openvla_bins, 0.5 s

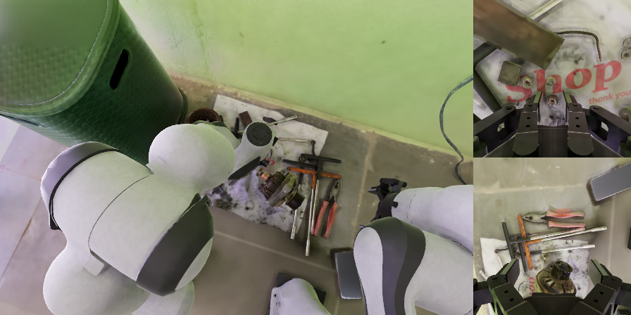R 327 129 571, 2 18 98, -34 93 -17, 85. L 59 5 915, 0 20 98, 82 56 -12, 25. Camera 921, 0 -21 -98

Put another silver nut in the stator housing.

128 128 128 128 128 128 255 128 128 127 128 128 128 0
